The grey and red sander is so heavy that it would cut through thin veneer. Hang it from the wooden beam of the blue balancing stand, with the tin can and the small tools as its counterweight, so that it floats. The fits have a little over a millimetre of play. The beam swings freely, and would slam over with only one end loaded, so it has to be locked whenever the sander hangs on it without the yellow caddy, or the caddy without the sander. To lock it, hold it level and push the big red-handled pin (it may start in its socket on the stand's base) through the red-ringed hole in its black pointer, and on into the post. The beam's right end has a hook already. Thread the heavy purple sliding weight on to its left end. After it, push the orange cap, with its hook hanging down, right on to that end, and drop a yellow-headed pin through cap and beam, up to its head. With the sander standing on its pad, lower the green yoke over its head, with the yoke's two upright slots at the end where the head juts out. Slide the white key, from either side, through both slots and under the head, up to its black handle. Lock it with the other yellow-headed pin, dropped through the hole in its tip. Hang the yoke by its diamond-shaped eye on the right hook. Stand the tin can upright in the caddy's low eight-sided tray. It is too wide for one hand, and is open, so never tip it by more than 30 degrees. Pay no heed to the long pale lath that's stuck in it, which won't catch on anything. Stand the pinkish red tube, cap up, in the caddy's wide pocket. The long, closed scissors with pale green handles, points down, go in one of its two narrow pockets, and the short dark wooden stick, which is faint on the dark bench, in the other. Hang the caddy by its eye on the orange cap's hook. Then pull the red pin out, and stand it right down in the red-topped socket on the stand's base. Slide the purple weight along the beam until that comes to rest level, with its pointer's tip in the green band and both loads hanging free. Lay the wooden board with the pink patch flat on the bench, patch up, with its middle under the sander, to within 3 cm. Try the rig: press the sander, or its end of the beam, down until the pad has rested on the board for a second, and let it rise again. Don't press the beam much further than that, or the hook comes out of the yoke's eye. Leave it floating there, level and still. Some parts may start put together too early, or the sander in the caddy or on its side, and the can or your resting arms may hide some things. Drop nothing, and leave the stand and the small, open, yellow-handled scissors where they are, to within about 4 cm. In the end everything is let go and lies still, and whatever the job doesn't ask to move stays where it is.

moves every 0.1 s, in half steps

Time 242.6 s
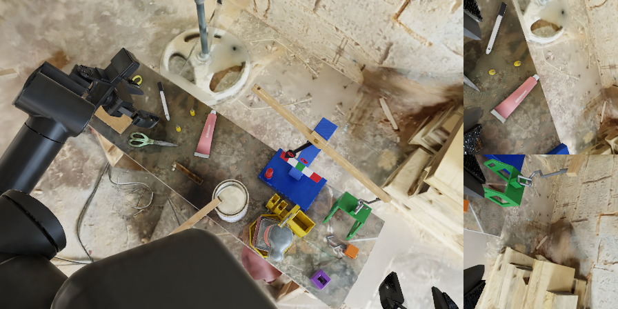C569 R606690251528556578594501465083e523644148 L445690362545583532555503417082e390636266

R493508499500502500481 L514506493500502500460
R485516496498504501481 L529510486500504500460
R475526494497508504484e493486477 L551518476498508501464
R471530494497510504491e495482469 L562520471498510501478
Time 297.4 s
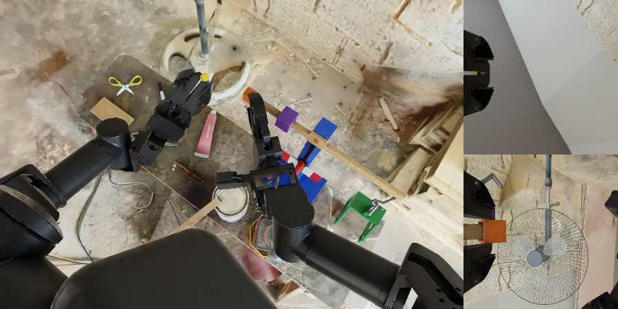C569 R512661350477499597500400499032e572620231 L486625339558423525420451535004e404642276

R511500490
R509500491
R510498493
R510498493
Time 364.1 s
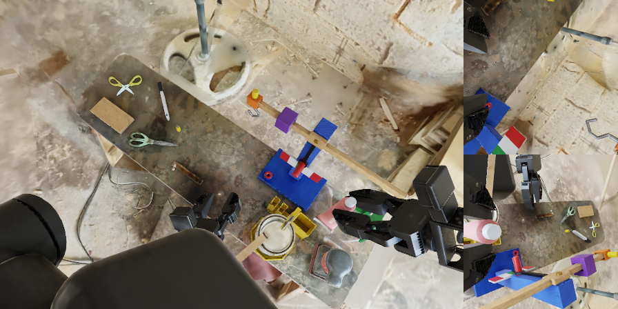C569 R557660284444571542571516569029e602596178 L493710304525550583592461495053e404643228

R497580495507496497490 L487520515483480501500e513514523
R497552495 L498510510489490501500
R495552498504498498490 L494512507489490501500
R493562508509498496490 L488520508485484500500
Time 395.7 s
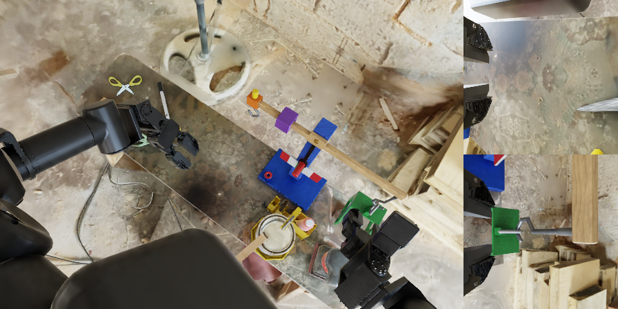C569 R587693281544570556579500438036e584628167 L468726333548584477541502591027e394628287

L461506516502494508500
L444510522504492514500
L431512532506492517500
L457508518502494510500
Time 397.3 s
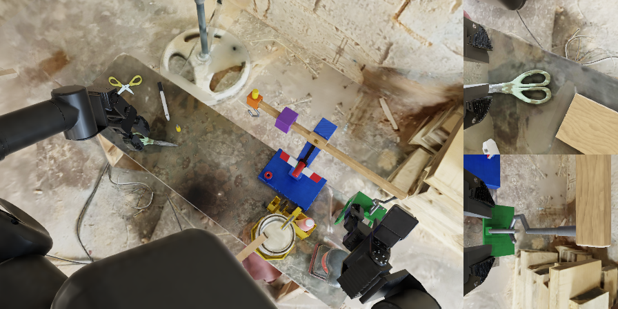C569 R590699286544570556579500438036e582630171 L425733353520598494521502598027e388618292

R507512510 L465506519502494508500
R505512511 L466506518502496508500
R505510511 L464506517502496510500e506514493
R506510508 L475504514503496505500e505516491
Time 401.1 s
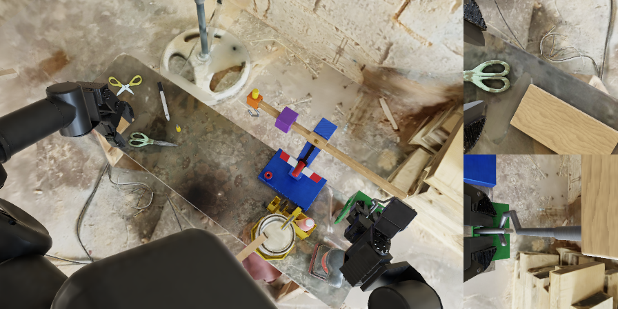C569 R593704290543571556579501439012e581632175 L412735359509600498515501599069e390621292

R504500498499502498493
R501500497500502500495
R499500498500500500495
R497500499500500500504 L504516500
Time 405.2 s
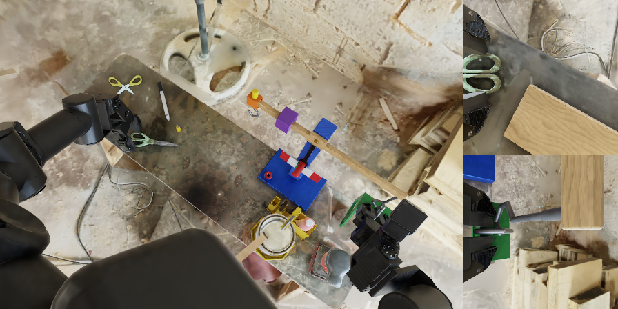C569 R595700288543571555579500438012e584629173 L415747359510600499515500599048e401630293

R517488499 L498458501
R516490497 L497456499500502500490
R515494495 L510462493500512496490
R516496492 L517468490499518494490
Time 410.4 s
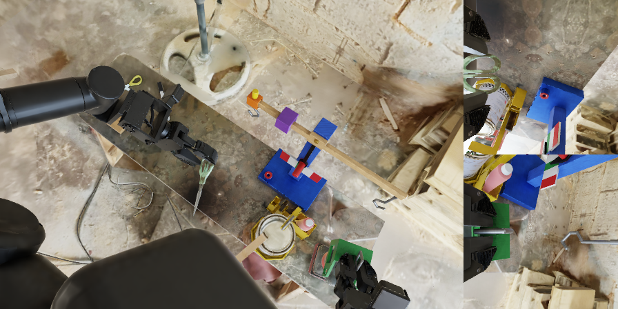C569 R576696259527564571593502463012e587608146 L485705322561575476573434483048e392610303

L550480474510516484490
L550480479513516485490e509498509
L556478474516522482490e511500510
L544482475511518486490
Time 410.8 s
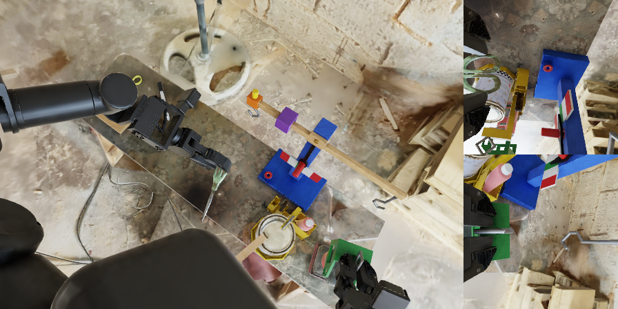C569 R576696259527564571593502463012e587608146 L495701317566570474562429468048e394610304

L547482478510518484490
L558478473515522480490
L550478474510516484490
L548480475510516484490
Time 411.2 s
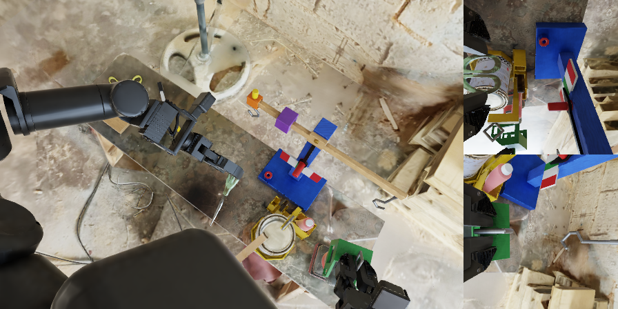C569 R576696259527564571593502463012e587608146 L503698313570565471551426456048e396612304

L556478474516522482490
L550478474510518484490
L550478474510518484490
L556478474516522482490
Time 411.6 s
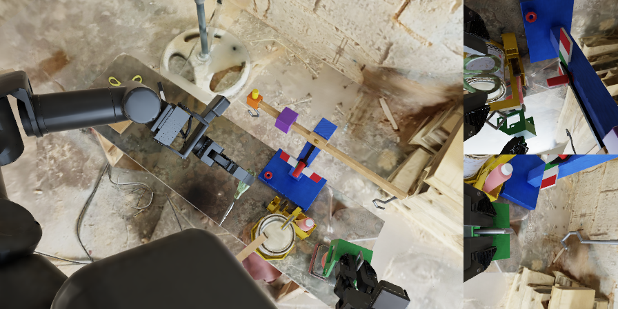C569 R576696259527564571593502463012e587608146 L512695309573561468537426444048e399615305

L548480475512516483490
L541484479514516482490
L544486477518520478490e519504507
L545484474521522475490e516506506
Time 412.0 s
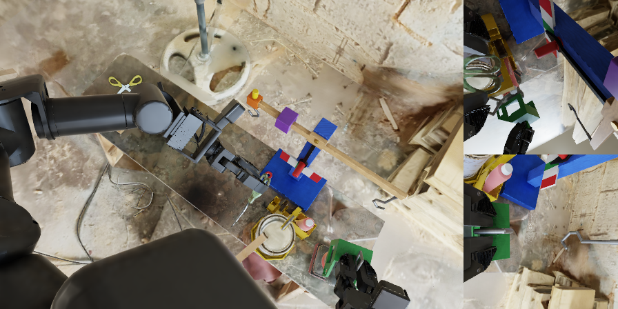C569 R576696259527564571593502463012e587608146 L522691304576554465519430432048e403618306

L536488483525520473490
L525496488525516473490
L519500484523516474490
L516502486523516474490
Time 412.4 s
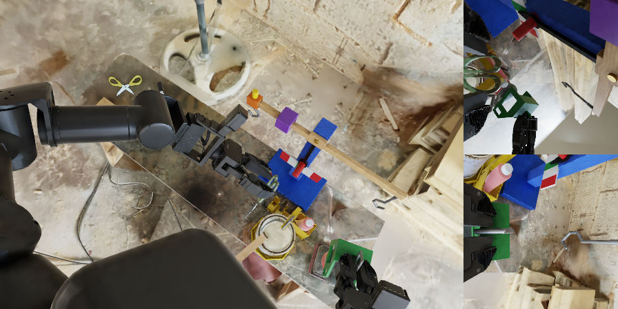C569 R576696259527564571593502463012e587608146 L528688302582544464494444417048e403620304

L517502490525514473490
L515504491525514473490
L516504488523516474490
L517506490523516474490
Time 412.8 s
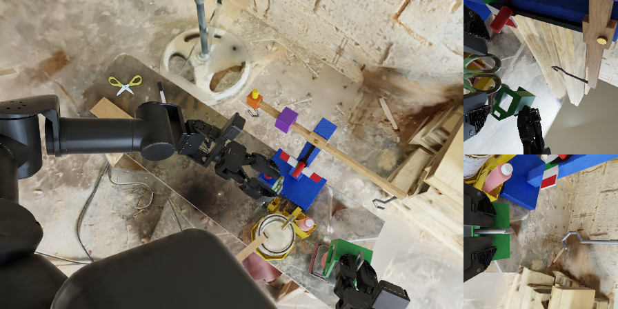C569 R576696259527564571593502463012e587608146 L532688301586534462475464410048e405624302

L517504490523514474490
L515504491524514476490
L514504491521512479490e525518497
L510504493515508484490
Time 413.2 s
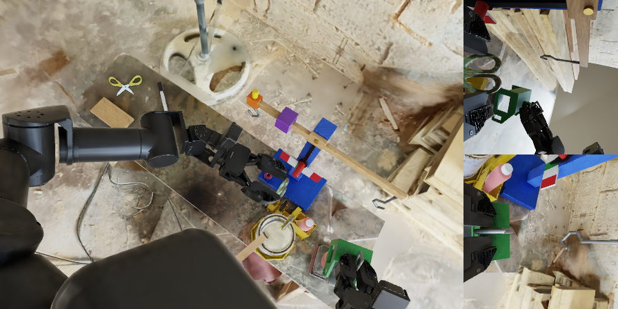C569 R576696259527564571593502463012e587608146 L534688300588526460464482409048e409628300

L508502494513508485490
L512500497515510484490
L513502494515510484490
L510502498509504491490
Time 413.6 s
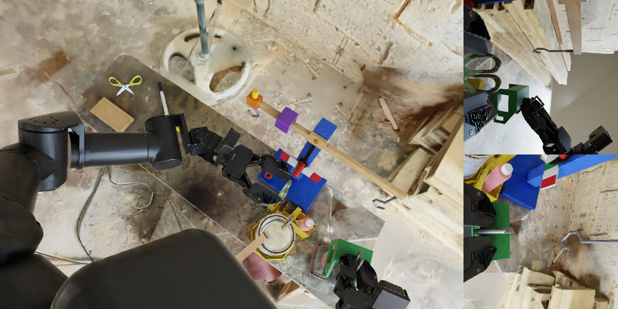C569 R576696259527564571593502463012e587608146 L536688299588520457456496410048e414632299

L506500499506502493490
L506498499507504492490
L505502497505504496490
L504500498
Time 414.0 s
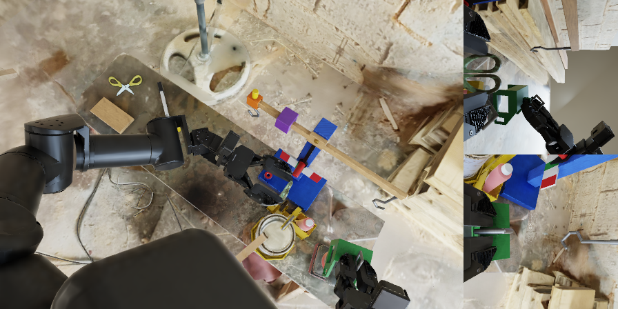C569 R576696259527564571593502463012e587608146 L537688299588519456455501411048e415633298

hold
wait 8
R498504501 L504504500
R498508501498500501490 L506506499
R496510502496498502490 L507508501
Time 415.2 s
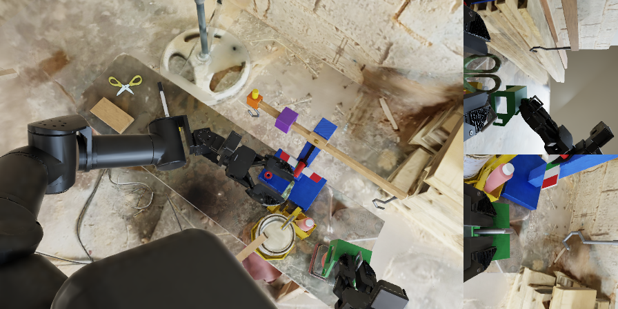C569 R575697258527565571593502463012e586609146 L538689299588518455455501411048e417634298

R498510501 L505508502497500499490
R499508503 L504508500
R499510503 L503510501
R499510503 L500512500
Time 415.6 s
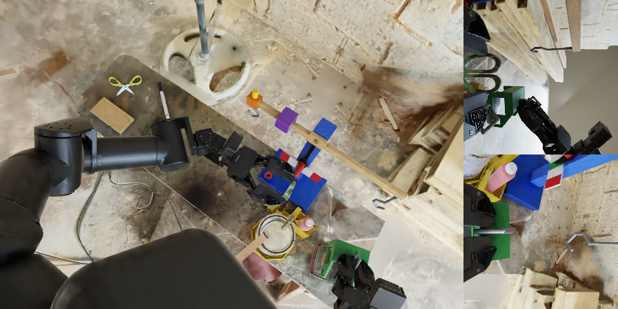C569 R575699259527566571593502463012e586610146 L539690299588517455454500411048e419635297

R500508500 L500512500
R500508500 L499512498
R499510503 L497512499
R498510501 L497514499
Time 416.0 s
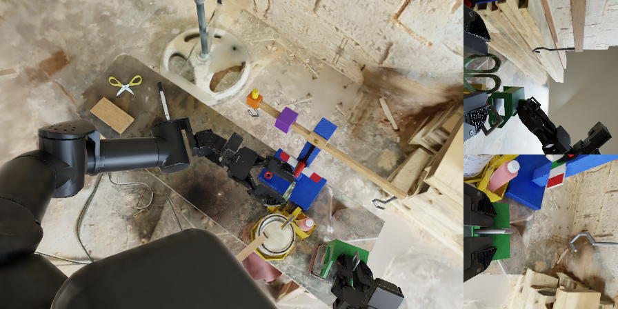C569 R575701258527566571593502463012e585611146 L539692299588517455454501411048e420636297

R498510501 L497514499
R499510503 L498514496
R498510501 L498516496
R500510500 L498514496
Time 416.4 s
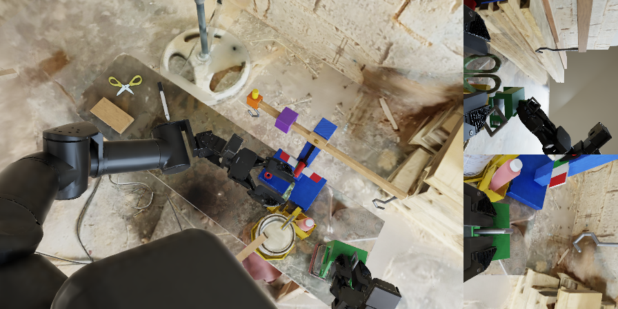C569 R575703259527566571593502463012e585613147 L539694299588517455455501411048e422637296

R499508503 L498514496
R498510501 L496514497
R498510501 L496514497
R500510500 L496514497
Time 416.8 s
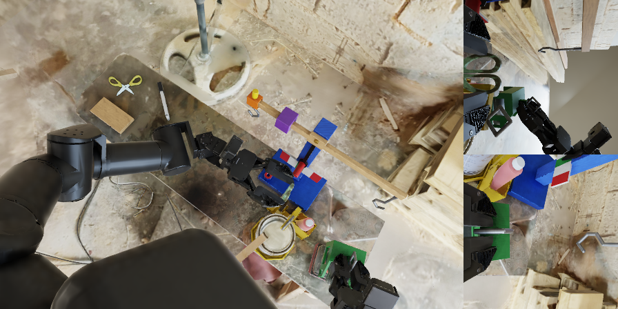C569 R575705258527566571593502463012e584614147 L539695299588517455454501411048e423638295

R498508501 L497514499
R499508503 L497514499
R499510503 L499512498
R498510501 L497512499
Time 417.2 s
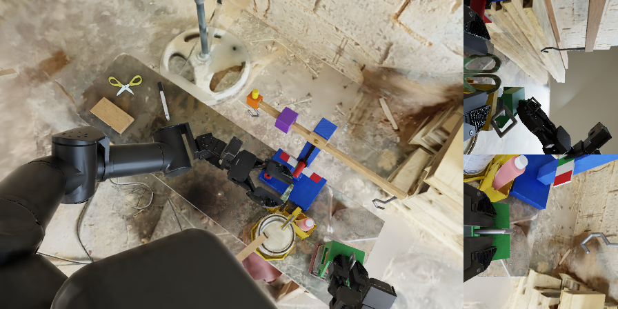C569 R575707258526566570593502463012e583615147 L539697299588517455455501411048e425639295

R499508503 L497514499
R499508503 L497514499
R501510502 L497514499
R501510502 L497514499
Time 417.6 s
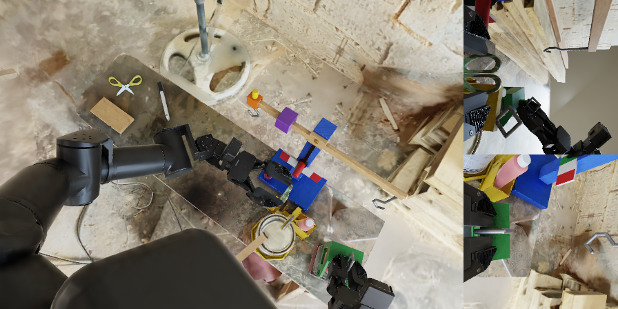C569 R575709258527566570593502463012e582617147 L539700299588517455454501411048e427640294

R499508503 L497514499
R499508503 L499512498
R499508503 L499512498
R501508502 L496514497
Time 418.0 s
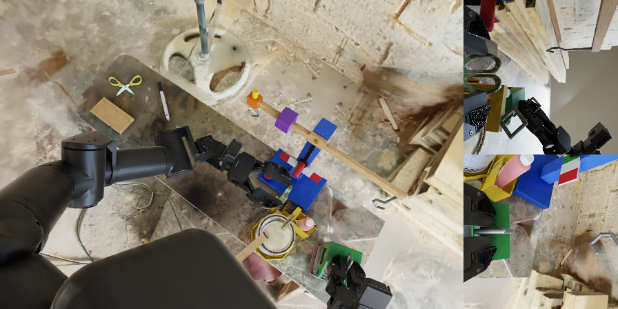C569 R575711258527566571593502463012e582618147 L539702299588517455455501411048e429641293

R499508503 L496512497
R499510503 L497514499
R498510501 L497514499
R500510500 L499514498
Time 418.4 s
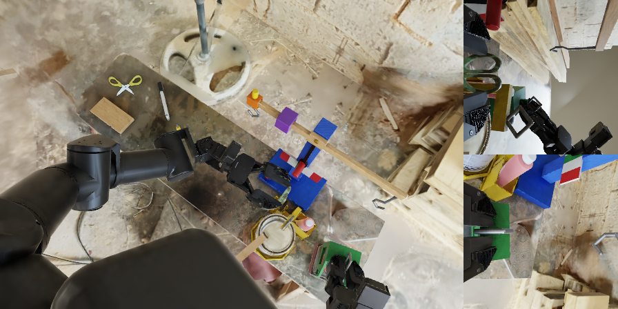C569 R575713259527566571593502463012e581619148 L538704299588518455454500411048e431642292

R500510500 L500510500
R498510501 L500510500
R498510501 L498510501
R498510501 L498512501
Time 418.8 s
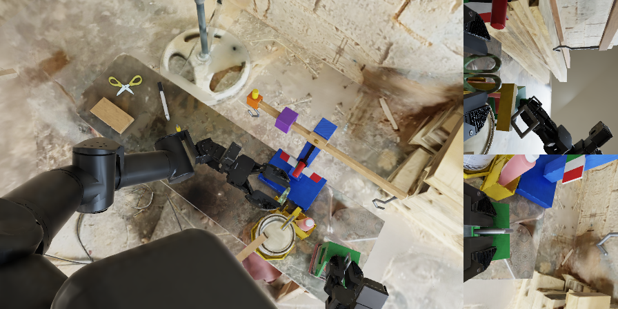C569 R575714259527566571593502463012e580620148 L538706299588518455454500411048e433642291

R498508501 L501508502
R498504501 L501504502
hold
hold
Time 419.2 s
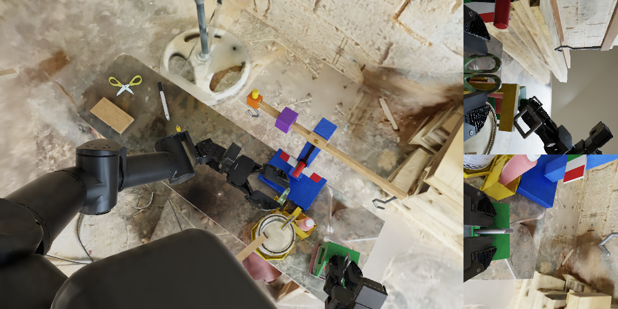C569 R575715259527566571593502463012e580621148 L538707299588518455454500411048e435643290

hold
R500504500498500501490 L501500502500500500535
R500508500 L500500500500500500535
R500508500 L485498509500500500530
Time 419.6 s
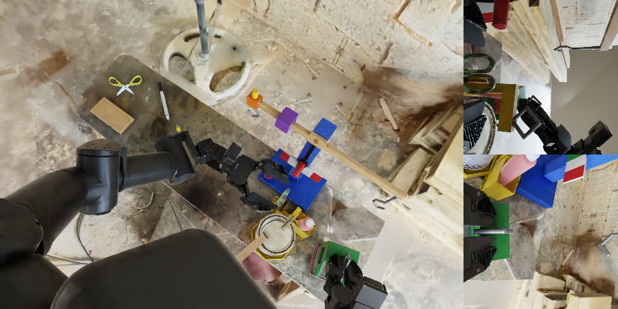C569 R575715259527566571593502463012e580621148 L538706299588517455454501411073e434642291

R499506498 L468496517500500500514
R498506496 L456482519503500505500
R498506496 L451468514505504511500
R498506496 L470452492510510517500
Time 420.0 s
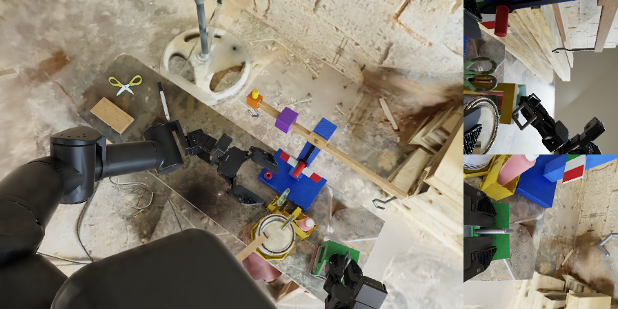C569 R575715259527565571593502463012e580621148 L532702303587520455454501411083e424639294

R497506495 L496446473515512522500
R497506495 L507450472511512515500
R497506495 L505480473512512516500
R497506495 L507506468516514525500
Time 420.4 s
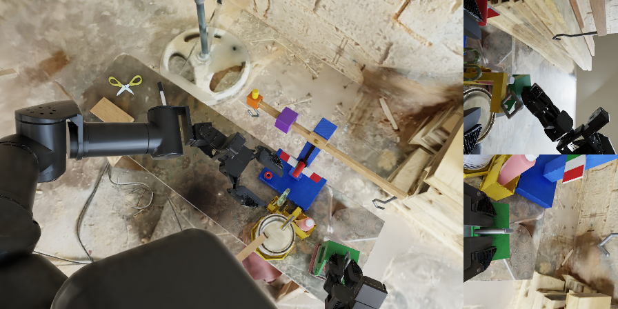C569 R575715259527565571593502463012e580621148 L532695297578539451446501416083e414628303

R498506496 L513506465518516525500
R497506495 L511506473516514521500
R497506495 L506508480512510516500
R497506495 L507506481509508514500
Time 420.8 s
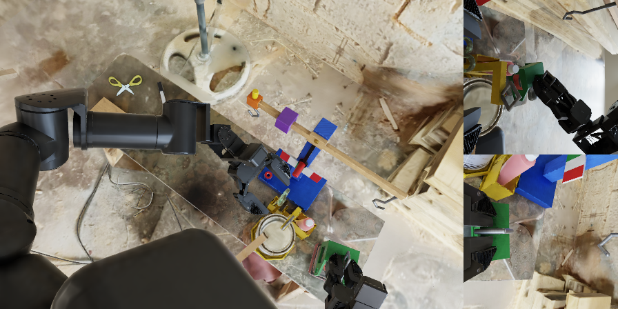C569 R575715259527565571593502463012e580621148 L534696292568553449439501421083e416625306

R497506495 L505508482508508512500
R497506495 L504506485507508510500
R497506495 L503504488506506508500e515488513
R497506495 L504504489506504508500e513488514
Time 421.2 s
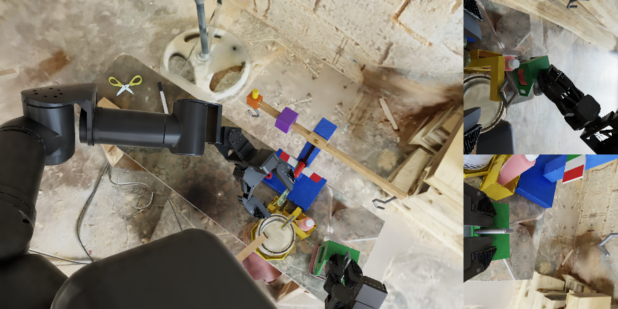C569 R575715259527565571593502463012e580621148 L535697289561561449435500424083e419623309

R497506495 L501504493503502505500
R497506495 L501504493503504505500
R497506495 L500506491503504507500
R497506495 L502504490504504505500
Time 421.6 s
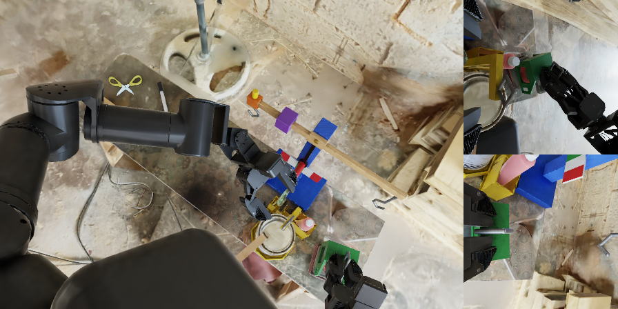C569 R575715259527565571593502463012e580621148 L536697288557564449434499425083e421622310

R497506495 L499504494
R497506495 L497504499
R497506495 L497504499
R497506495 L497504499
R497506495 L497504499
R497506495 L497504499
R497506495 L497504499
R497506495
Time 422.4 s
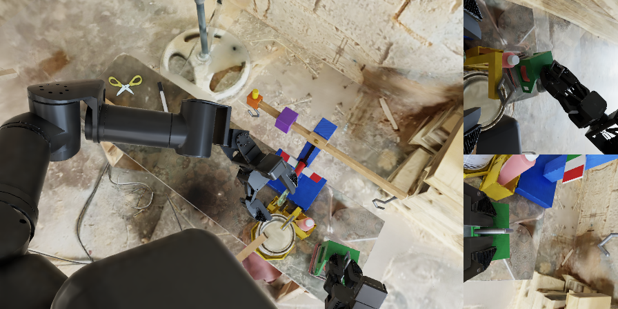C569 R575715259527565571593502463012e580621148 L536698288557565449433499425083e422623310

R497506495
R497506495
R497506495
R499506494 L508512489
R499506494 L518522481
R498506492496500502490 L520528477
R498504492 L516526482
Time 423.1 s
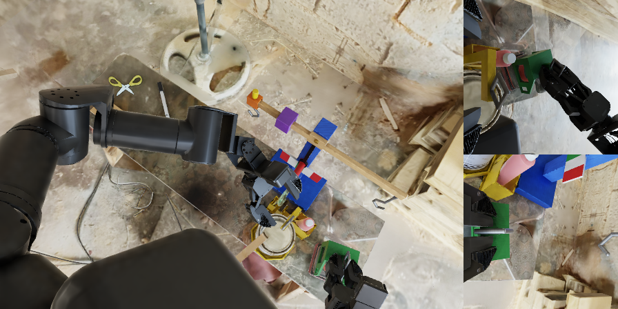C569 R575715259526566571593502463012e580621148 L540701284557565449433500426083e425625309

R498504492 L513522485
R497506495 L512518488
R497506495 L507514492
R499506494 L506510493
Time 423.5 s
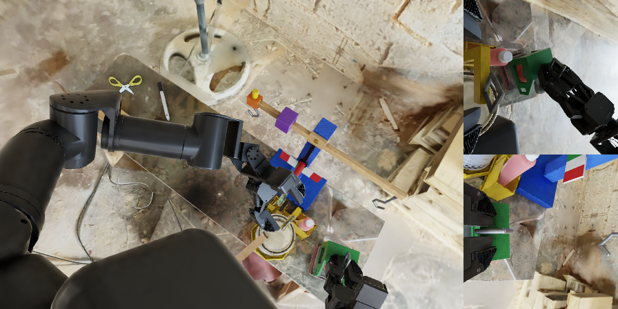C569 R575715259526566570593502463012e580621148 L542704282557565449433500426083e428627308

R499506494 L504510494
R499506494 L504510494
R499504494 L505512496
R499504494 L505510496
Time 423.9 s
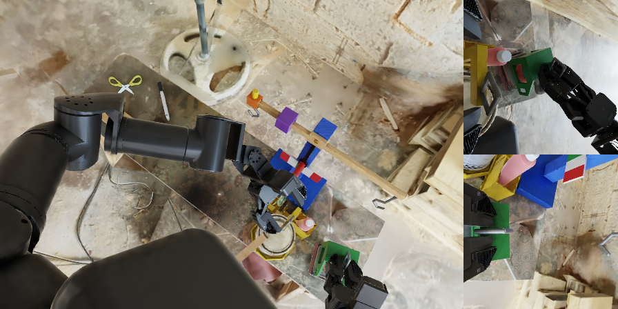C569 R575715259526566570593502463012e580621148 L543705281557565449433500426083e429628307

R499504494 L504510494
R499504494 L502508495
R499504494 L501506497
R497504495 L500504500
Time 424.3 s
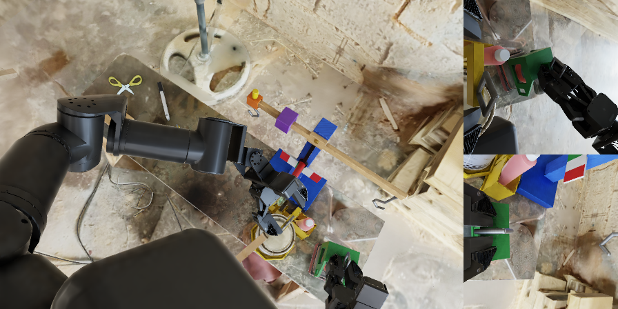C569 R575715259526566570593502463012e580621148 L544706280557565449433500426083e430628307

R498504496 L498504501
R498504496
R498504496
R498504496
R498504496
R498504496
R498504496 L500500500501498502460
R498504496 L500500500501498502460
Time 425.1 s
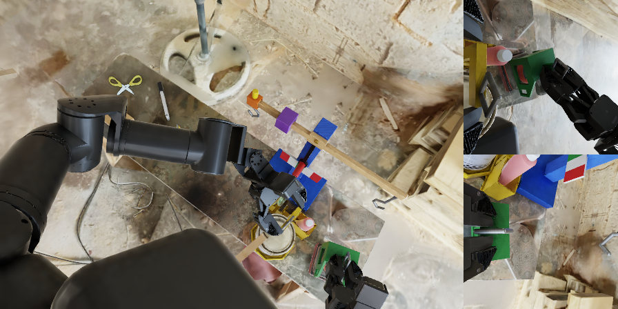C569 R575715259526566570593502463012e580621148 L544707281556565449434499425076e430628307

R498504496 L499498498500500500460
R498504496 L501498502500500500460
R498504496 L501498502500500500460
R498504496 L501498502500500500460
